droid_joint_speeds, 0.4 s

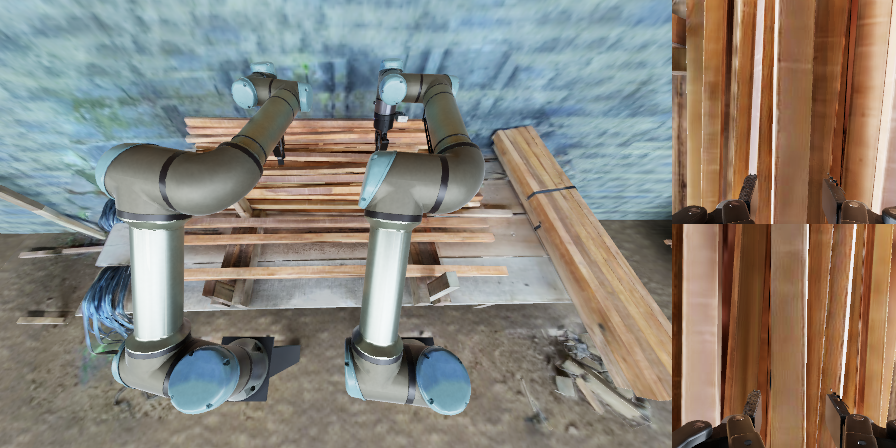R joints 84 -38 41 -78 -92 -98, 759 -207 190, -28 -1 -96, -96 -5 28, 48. L joints 77 -41 48 -81 -95 76, 737 203 189, -28 -2 -96, 96 5 -28, 49. Camera 66 -27 826, 49 0 -87, 0 -100 0

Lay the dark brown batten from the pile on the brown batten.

[0.01, 0.07, -0.02, 0.04, -0.03, 0.02, 0.45, 0.00, 0.08, -0.03, 0.04, -0.01, 0.01, 0.45]
